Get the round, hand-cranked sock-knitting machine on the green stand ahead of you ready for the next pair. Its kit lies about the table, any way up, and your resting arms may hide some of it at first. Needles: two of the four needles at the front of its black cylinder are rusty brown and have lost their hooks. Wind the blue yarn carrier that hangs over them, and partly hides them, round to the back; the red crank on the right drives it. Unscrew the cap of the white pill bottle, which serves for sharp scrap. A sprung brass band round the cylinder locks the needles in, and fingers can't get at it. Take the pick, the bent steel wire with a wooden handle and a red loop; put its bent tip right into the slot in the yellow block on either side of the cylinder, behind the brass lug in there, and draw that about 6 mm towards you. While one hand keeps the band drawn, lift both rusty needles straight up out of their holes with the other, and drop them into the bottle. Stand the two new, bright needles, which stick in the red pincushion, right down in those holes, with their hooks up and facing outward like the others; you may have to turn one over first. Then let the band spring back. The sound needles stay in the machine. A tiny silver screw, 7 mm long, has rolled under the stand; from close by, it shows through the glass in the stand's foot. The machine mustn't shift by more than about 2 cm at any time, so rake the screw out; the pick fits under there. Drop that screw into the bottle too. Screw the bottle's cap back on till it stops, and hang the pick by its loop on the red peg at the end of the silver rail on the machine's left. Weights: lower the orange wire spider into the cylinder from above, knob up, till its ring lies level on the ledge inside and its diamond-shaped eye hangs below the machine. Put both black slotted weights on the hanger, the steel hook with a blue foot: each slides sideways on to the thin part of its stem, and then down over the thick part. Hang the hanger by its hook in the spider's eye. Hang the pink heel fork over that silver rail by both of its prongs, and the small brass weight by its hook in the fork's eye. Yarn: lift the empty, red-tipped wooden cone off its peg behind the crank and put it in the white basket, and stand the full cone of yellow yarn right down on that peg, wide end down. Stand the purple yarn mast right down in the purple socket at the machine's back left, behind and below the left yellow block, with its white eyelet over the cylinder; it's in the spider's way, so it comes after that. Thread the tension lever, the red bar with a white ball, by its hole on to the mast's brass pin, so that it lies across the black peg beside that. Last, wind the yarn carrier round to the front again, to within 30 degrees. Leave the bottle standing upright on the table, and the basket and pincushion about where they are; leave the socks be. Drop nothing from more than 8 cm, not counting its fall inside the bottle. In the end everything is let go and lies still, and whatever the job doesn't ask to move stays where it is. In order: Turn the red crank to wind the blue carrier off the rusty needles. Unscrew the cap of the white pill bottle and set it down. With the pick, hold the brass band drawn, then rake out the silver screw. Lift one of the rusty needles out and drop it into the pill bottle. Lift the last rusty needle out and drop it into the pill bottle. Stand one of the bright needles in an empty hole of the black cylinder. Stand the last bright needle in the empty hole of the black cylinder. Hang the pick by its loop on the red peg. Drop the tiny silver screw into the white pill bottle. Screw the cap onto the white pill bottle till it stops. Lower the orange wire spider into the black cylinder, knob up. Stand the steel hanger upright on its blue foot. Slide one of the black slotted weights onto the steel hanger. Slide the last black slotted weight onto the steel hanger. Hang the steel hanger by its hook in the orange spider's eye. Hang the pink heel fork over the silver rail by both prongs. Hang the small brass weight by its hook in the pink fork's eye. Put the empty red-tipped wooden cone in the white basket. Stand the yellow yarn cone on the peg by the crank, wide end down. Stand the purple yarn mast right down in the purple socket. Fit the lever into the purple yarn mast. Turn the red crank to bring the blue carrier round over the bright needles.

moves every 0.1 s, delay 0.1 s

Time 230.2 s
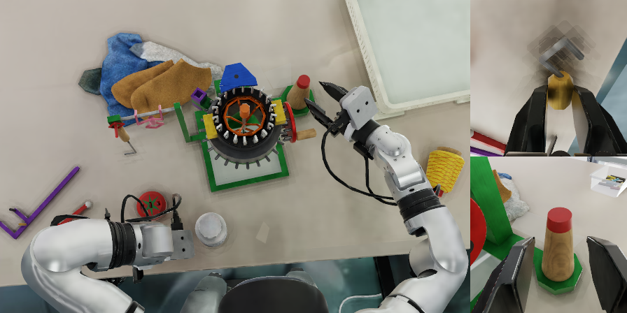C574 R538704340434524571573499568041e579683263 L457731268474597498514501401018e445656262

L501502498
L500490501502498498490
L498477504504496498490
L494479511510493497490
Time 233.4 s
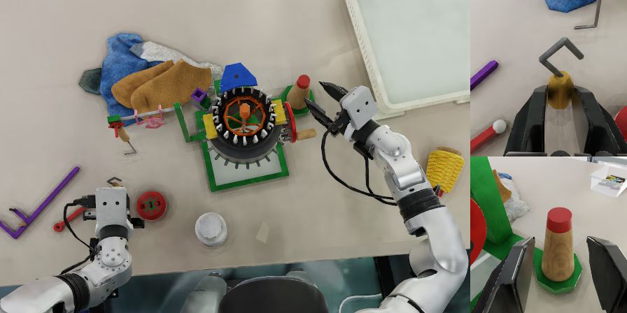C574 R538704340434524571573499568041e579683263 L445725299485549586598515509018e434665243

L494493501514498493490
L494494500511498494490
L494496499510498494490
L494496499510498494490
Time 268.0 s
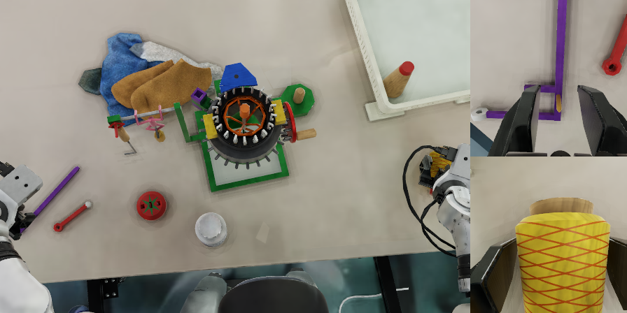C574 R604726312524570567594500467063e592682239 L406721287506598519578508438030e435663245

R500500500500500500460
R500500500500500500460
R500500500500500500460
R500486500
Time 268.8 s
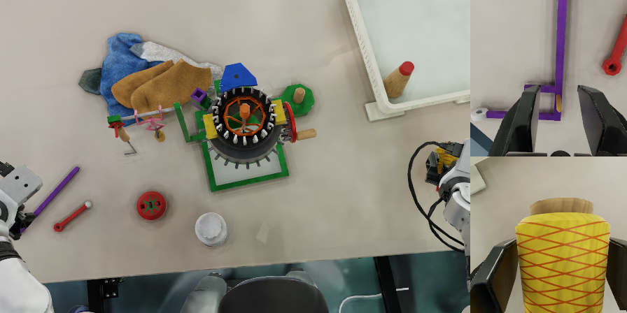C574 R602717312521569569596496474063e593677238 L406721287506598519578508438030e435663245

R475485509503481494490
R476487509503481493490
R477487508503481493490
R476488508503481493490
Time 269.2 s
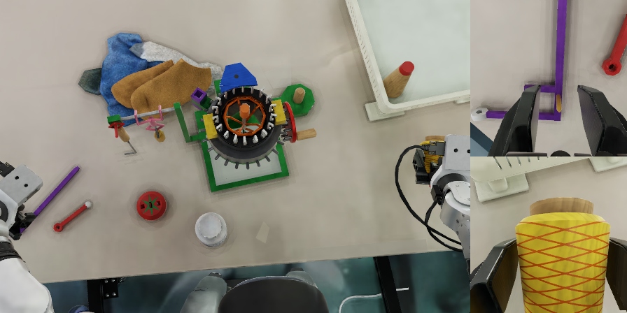C574 R593712315509566574599490497063e594673238 L406721287506598519578508438030e435663245

R476487509503481493490
R476487509503480493490
R476487509503480493490
R477488509503481493490
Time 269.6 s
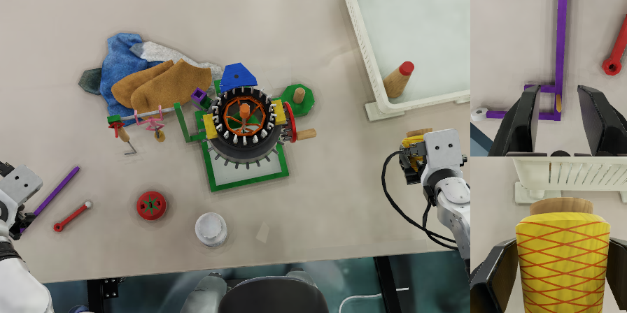C574 R584708317495563577596482520063e594670240 L406721287506598519578508438030e435663245

R477488508503481493490
R486493505502488495490
R487494504502489496490
R486493505502489496490
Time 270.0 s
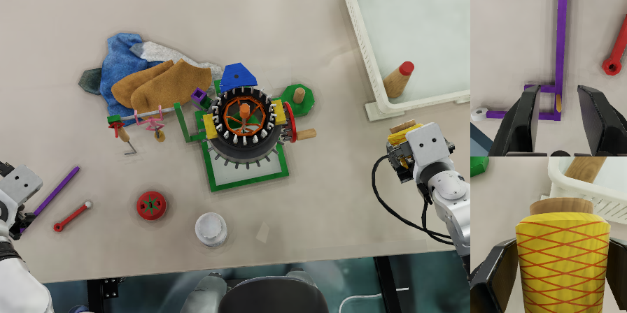C574 R577705319485562577590476537063e593669241 L406721287506598519578508438030e435663245

R486491506503489496490
R492495504502493497490
R494496503501494497490
R493495504502494498490
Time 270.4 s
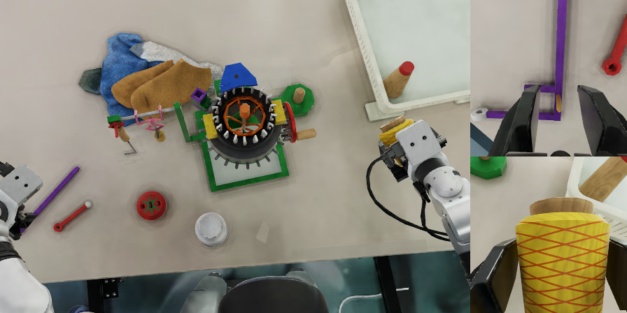C574 R573703320479562576584472546063e593668242 L406721287506598519578508438030e435663245

R493494504502494498490
R493495503502494498490
R492494504502494498490
R492494504502494498490
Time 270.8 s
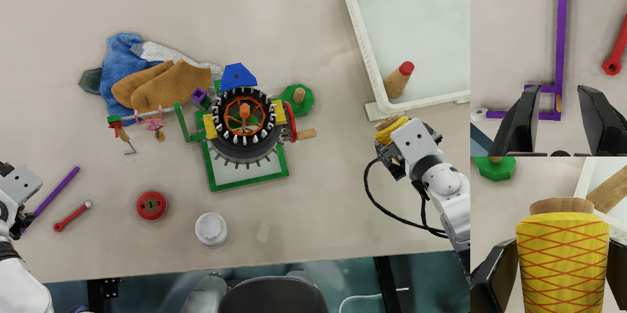C574 R571702320475561575580469552063e593668243 L406721287506598519578508438030e435663245

R495496503502496498490
R498498502
R499498502
R499498502
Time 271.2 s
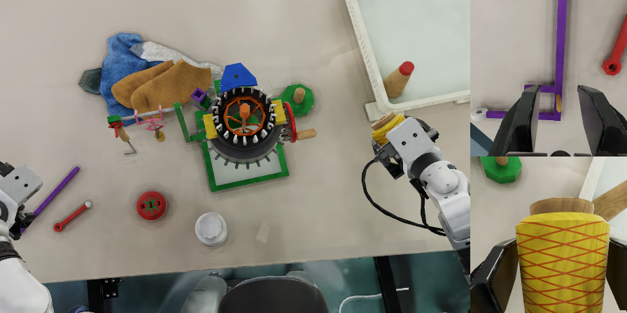C574 R570701320474561574577467554063e593668244 L406721287506598519578508438030e435663245

R499497502
R499498502
R499498502
R499498502
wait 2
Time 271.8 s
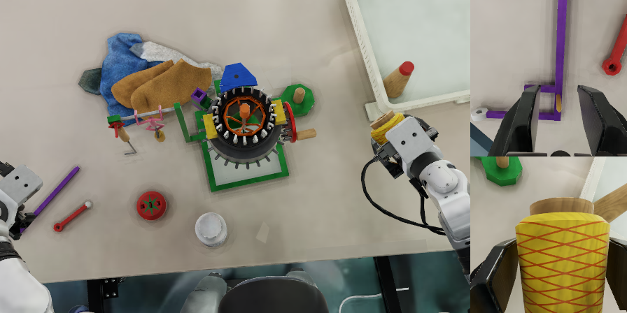C574 R569700321473560575577467554063e593668244 L406721287506598519578508438030e435663245

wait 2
R501500500503491489490
R501500500506482477490
R500500500509475469490
R499501499509474467490
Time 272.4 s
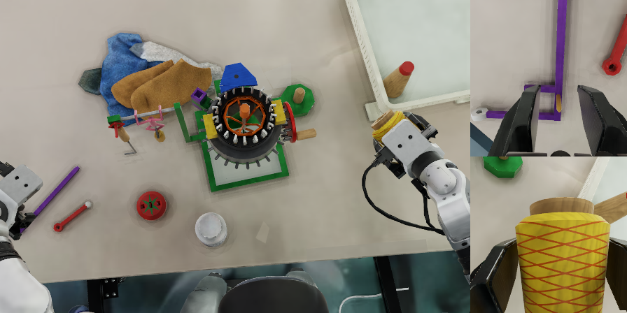C574 R570700321474561575559449562063e593666244 L406721287506598519578508438030e435663245

R498501499509473467490
R499502498508474466490
R500502498508474466490
R502501499509474466490
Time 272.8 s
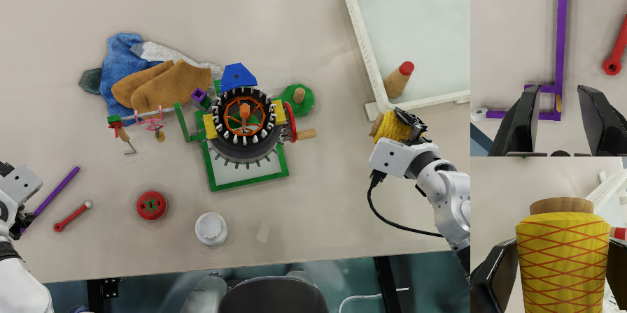C574 R569700321473561575512425565063e593664243 L406721287506598519578508438030e435663245

R502502499509474467490
R503501499509474466490
R503501499509475466490
R503501499509475466490
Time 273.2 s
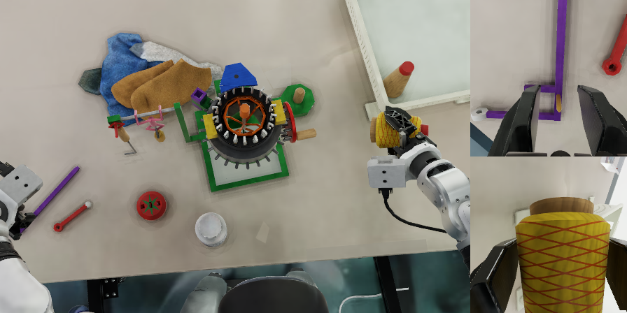C574 R569700321473562574462422551063e593663243 L406721287506598519578508438030e435663245

R504501499509476467490
R505501500509476466490
R505502500509476466490
R504502500509475466490
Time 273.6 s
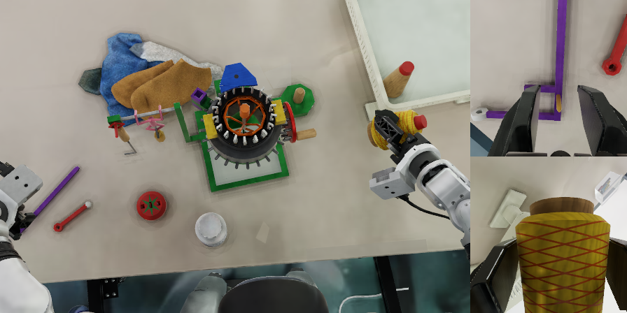C574 R569700321473562574422441522063e593663244 L406721287506598519578508438030e435663245

R504502499509475467490
R504502499509476467490
R491501508507479476490
R478499517506481484490
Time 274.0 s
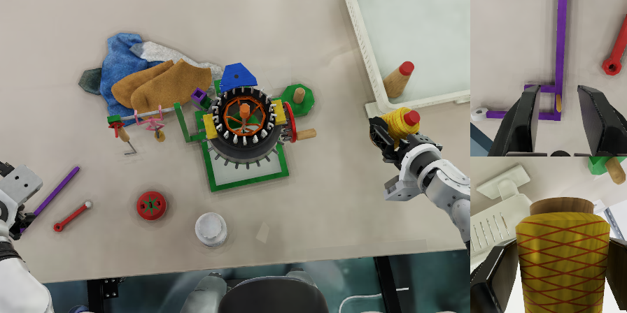C574 R568701322474563573404473489063e592663246 L406721287506598519578508438030e435663245

R481500515503488492490
R486503515502491491490
R479501518502488491490
R481499516502490494490
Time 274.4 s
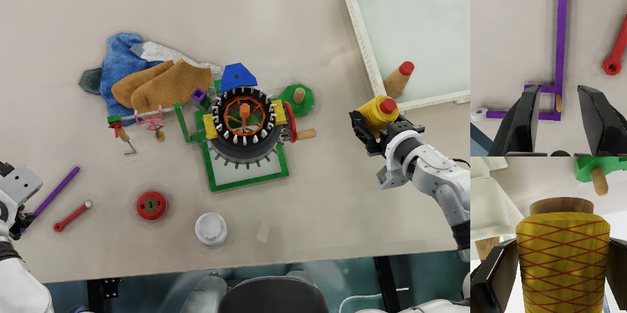C574 R557699328465561571406482470063e589667254 L406721287506598519578508438030e435663245

R484502515502491492490
R479501518503488492490
R479499516503489494490
R482501517502490493490
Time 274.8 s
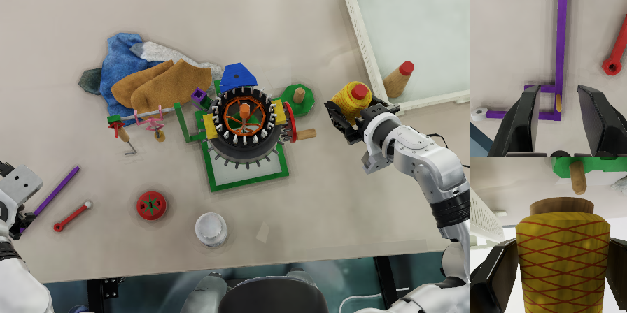C574 R549699333460562568411491456063e584669262 L406721287506598519578508438030e435663245

R477501520502488492490
R478499517503489494490
R486506516502494494490
R486510516502496496490e485494515
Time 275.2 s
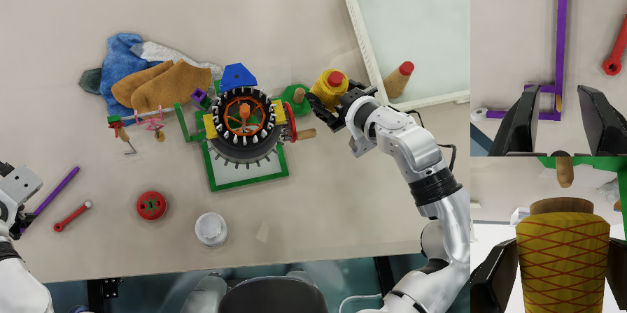C574 R543701339458565564416498447063e578669269 L406721287506598519578508438030e435663245

R480508518503496498490e482493516
R489506513
R490508509
R490504509
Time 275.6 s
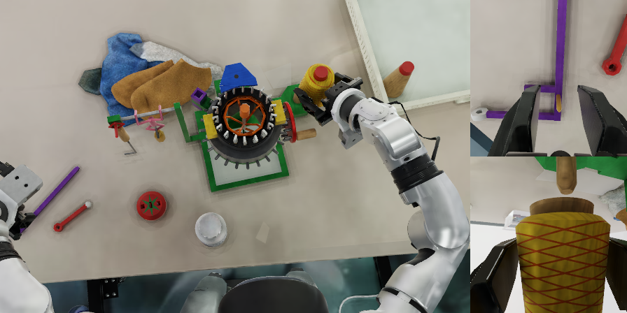C574 R538705343458565563417501444063e573668273 L406721287506598519578508438030e435663245

R490502510
R492500510e491493507
R494499509e491491506
R493500507
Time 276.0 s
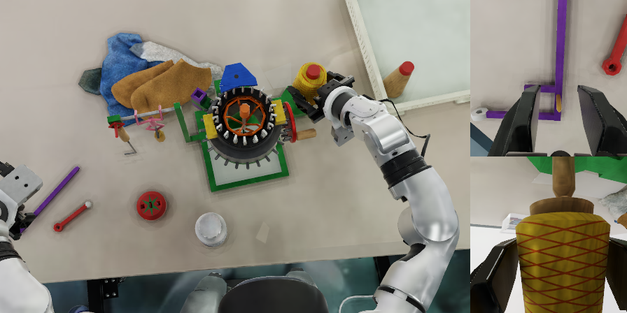C574 R535706345457565563418502443063e570668275 L406721287506598519578508438030e435663245

R494504506
R493501507
R495498506
R497496505
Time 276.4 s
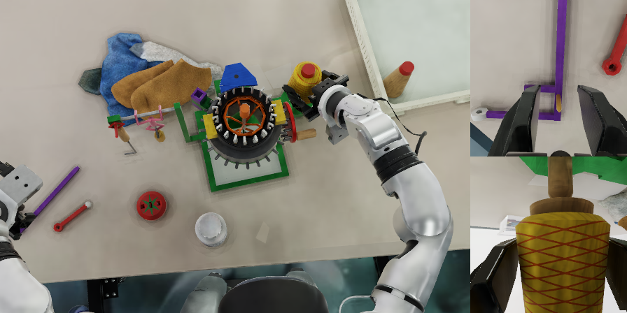C574 R533709346457565563418500443063e568668276 L406721287506598519578508438030e435663245

R498495504
R497495503
R497494503
R497494503
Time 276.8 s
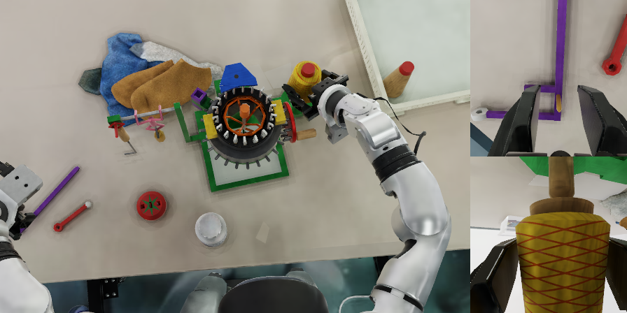C574 R533709346457565563417500444063e567668276 L406721287506598519578508438030e435663245

R497495502
R498497501
hold
hold
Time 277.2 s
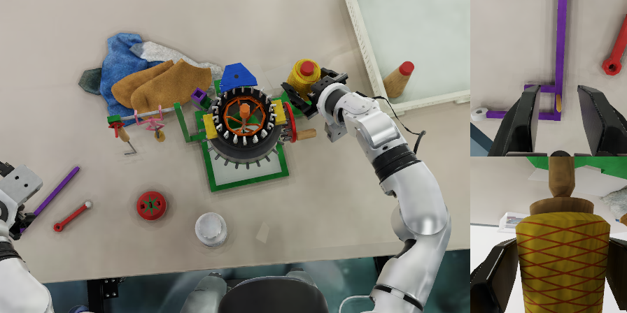C574 R533708347457564564418501443063e567668276 L406721287506598519578508438030e435663245

R499502500
R499505501
R499505501
R501509500
R503511499
R502510499
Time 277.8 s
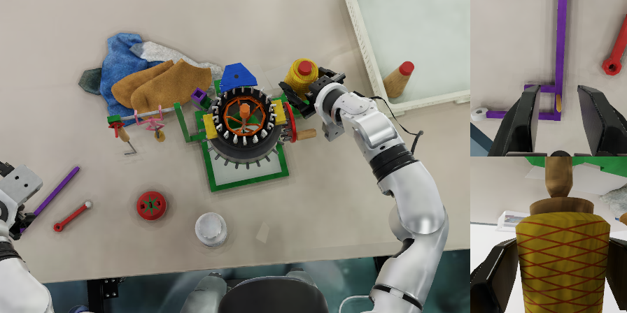C574 R532709347456563564418501443063e566668277 L406721287506598519578508438030e435663245

R502509499e499498501
R502510499e498498501
R502509499
R503508500
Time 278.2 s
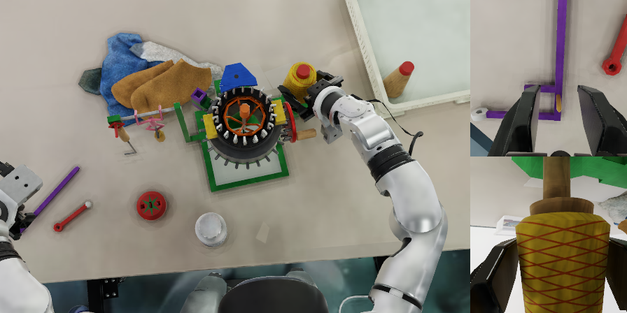C574 R532712347457563564418502443063e566669277 L406721287506598519578508438030e435663245

R502509500
R501508500
R501510499
R500500500500500500490
